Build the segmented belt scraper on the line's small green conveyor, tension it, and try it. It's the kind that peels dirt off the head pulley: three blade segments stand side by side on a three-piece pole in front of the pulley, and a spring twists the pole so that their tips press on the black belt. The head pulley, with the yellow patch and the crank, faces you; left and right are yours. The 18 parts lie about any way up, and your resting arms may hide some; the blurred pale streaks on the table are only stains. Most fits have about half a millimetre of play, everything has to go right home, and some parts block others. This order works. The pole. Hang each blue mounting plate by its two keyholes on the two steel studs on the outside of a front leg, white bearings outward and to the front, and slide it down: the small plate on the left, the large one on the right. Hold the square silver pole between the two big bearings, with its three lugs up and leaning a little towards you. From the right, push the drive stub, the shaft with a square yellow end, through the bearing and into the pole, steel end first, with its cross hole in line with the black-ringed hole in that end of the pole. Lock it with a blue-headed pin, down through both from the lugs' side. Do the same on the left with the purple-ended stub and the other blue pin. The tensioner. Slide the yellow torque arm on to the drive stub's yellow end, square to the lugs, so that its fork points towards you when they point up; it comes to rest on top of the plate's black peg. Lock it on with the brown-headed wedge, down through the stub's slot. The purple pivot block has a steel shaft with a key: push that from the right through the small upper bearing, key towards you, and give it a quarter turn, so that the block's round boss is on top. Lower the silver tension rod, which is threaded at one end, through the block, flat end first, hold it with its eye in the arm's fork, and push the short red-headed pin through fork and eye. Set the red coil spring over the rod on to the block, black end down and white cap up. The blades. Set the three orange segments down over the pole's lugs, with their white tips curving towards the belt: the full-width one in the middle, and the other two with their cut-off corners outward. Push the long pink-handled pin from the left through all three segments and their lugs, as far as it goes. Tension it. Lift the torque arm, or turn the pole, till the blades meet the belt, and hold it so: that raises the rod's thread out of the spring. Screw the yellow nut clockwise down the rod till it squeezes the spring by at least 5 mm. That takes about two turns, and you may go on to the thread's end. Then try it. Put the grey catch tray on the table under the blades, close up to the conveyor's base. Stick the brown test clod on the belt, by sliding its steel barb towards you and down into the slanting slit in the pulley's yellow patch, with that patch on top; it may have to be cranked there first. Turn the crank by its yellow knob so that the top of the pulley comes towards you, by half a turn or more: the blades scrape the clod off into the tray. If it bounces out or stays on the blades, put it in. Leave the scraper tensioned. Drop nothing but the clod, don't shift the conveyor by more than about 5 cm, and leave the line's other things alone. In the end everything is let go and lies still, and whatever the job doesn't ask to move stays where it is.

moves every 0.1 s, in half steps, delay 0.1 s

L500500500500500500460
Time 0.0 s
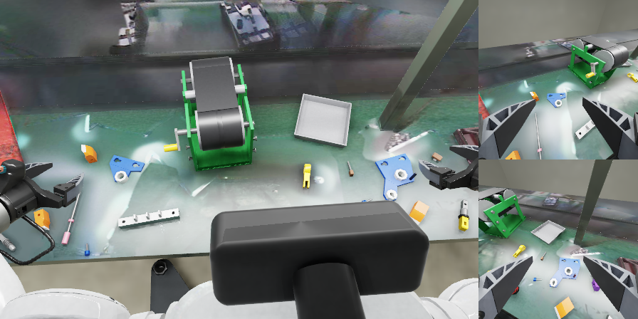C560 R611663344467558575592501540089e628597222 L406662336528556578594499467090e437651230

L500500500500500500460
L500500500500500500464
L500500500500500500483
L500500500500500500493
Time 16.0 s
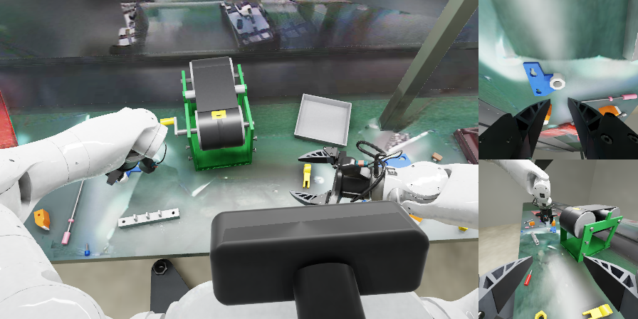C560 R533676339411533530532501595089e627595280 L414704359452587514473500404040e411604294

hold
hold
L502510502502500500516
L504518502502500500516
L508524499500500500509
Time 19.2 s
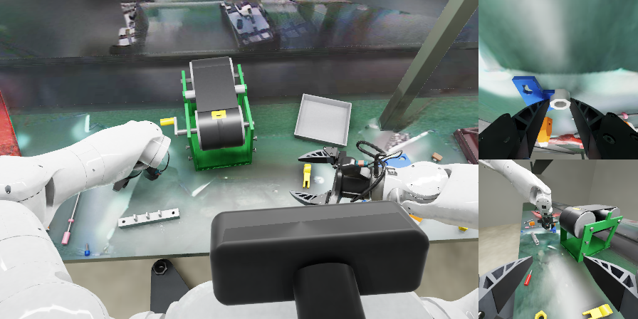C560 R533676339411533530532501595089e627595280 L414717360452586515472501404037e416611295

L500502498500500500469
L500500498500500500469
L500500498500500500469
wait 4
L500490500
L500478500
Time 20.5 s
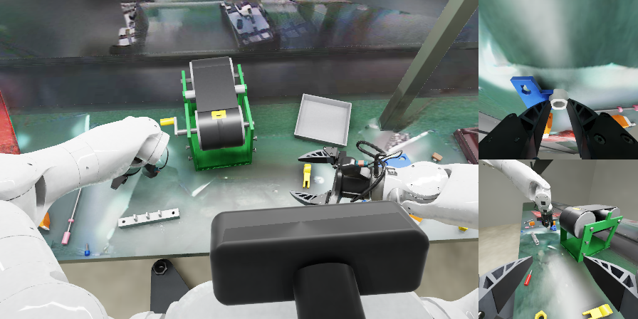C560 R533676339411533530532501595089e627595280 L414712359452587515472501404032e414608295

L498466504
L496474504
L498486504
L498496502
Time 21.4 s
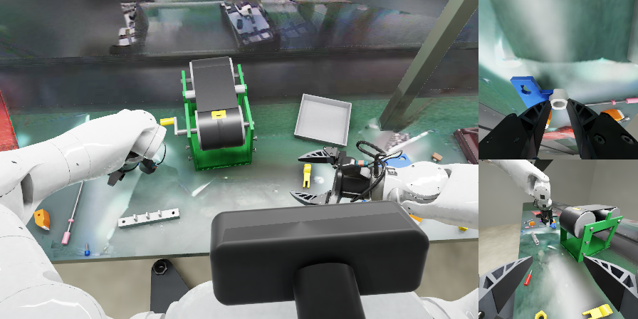C560 R533676339411533530532501595089e627595280 L415706358456589513474501404032e410604291

L507422436494484447490e417462401
L504394444500488448490e422458390
L501392458505492458490e440460399
L496422476506496476490e465472431
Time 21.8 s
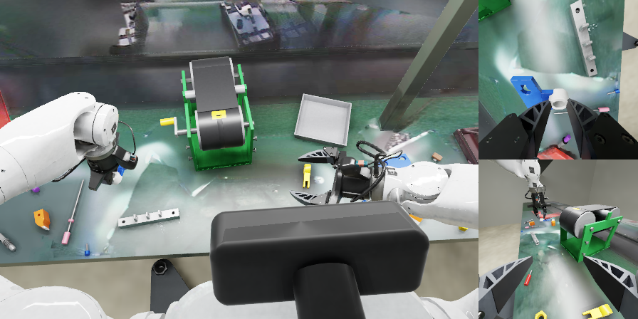C560 R533676339411533530532501595089e627595280 L418690346489599507482505402032e397598275

L497464490505498492490e486488469
L500490496
L500500498
hold
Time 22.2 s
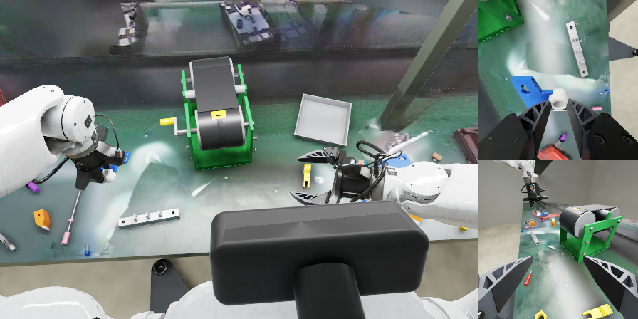C560 R533676339411533530532501595089e627595280 L418683343495599509484508402032e393595268

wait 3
L506504502498500496490e502504504
L522516502493500485490e507512513
L548530502486500471490e512524523
L572542503483498459490e520536532
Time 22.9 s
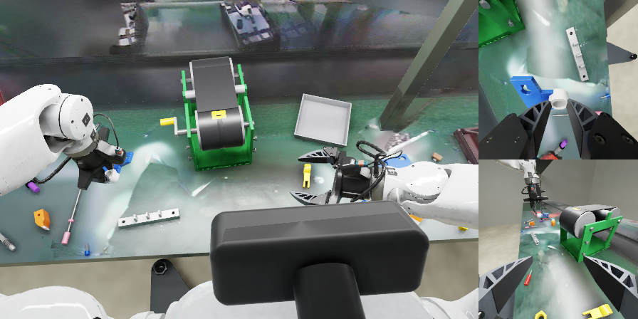C560 R533676339411533530532501595089e627595280 L421685344503600506485506401032e394597269

L592546505482494448490e525548534
L606544510485490439490e532558533
L613536519487486431490e536564529
L606528524491482429490e540570523
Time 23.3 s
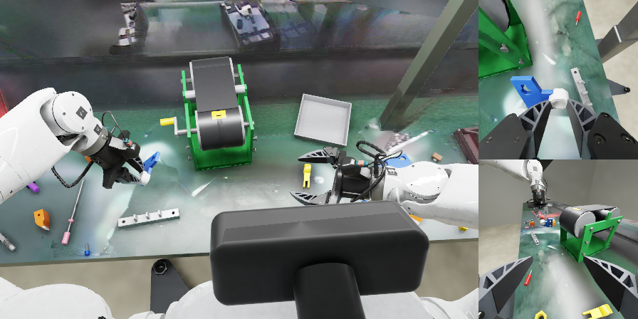C560 R533676339411533530532501595089e627595280 L441692346543590497490501400032e399606275

L594520529495476433490e541570515
L574516530499474440490e540564507
L554512528502474450490e536556503
L532510523501478462490e528544498
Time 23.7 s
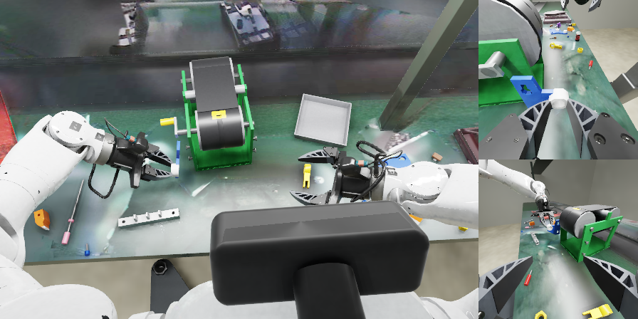C560 R533676339411533530532501595089e627595280 L458694353578562506507501400032e406618278

L517508511500486476490e518528499
L508506503499494492490e508512499
L504502500
hold
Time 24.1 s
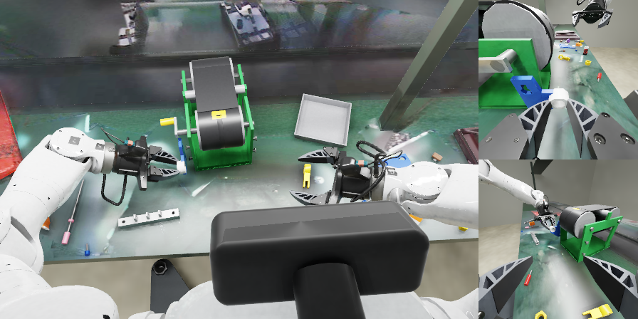C560 R533676339411533530532501595089e627595280 L461695355585550513516500401032e409623278

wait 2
L506500500
L508502499
L510502499
L512500499
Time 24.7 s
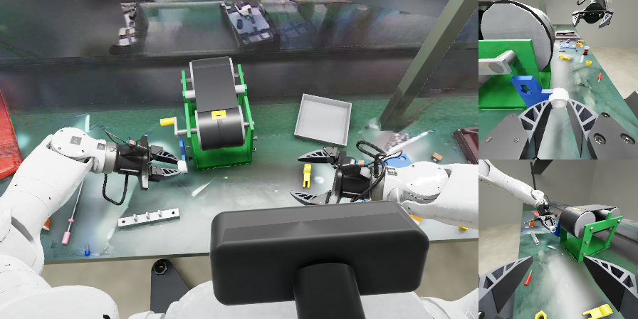C560 R533676339411533530532501595089e627595280 L462696355585550514516500401032e410623278

L512500501
L512500499
L508500499
L506498500
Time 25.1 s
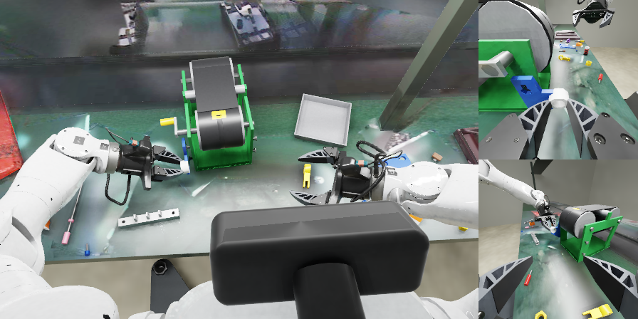C560 R533676339411533530532501595089e627595280 L464696355585551513516500401032e410624278

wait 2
L504500500
L508500503
L512500503
L512498501
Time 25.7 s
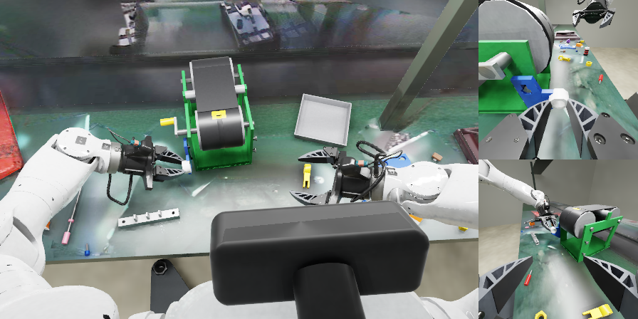C560 R533676339411533530532501595089e627595280 L465696356585550513516500401032e410624278

L506498500
hold
hold
hold
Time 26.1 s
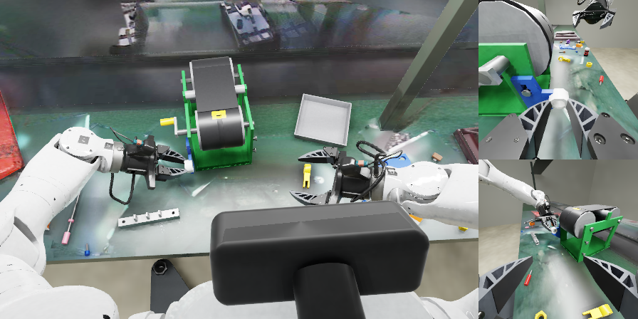C560 R533676339411533530532501595089e627595280 L466696356586550513515500401032e410624278

L500504500
L500508500
L500508498498500500490
L500506496
L500506496
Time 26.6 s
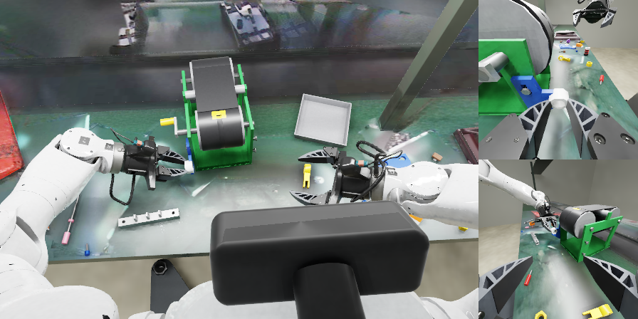C560 R533676339411533530532501595089e627595280 L466696356585550513516500401032e411624278

L500508496
L500508496498500500490
L500508496
L500508496
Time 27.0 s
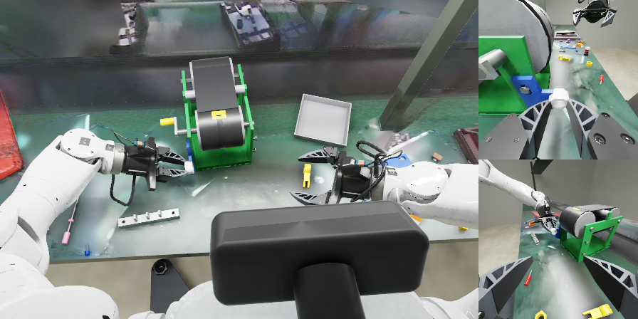C560 R533676339411533530532501595089e627595280 L466697356586550513516499401032e411625279

L500510496
L500510498
L500512498
L500510500
